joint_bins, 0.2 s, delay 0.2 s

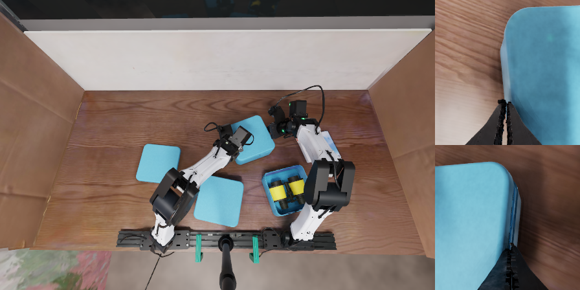R joints -2 117 86 -35 -24 -23, 477 -205 89, 39 38 -84, 46 -87 -18, 0. L joints -41 117 85 -32 -17 -53, 404 -19 73, 51 -3 -86, 23 -96 17, 0. Camera 65 28 898, 38 1 -93, 0 -100 -1

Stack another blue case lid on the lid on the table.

128 126 141 113 128 128 0 128 126 140 114 129 128 0
